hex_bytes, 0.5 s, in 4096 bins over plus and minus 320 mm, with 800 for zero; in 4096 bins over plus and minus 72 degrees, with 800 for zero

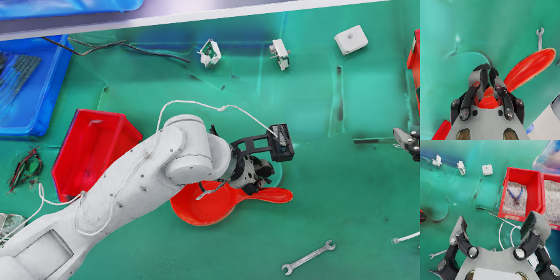R 193 636 297, -8 54 84, 99 -3 12, 120. L -115 766 271, 39 92 6, 17 -1 -99, 0. Camera 857, -27 86 43, 96 30 0

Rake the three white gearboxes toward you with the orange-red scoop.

8008008008008008000008298E780D7CC80D897FFF
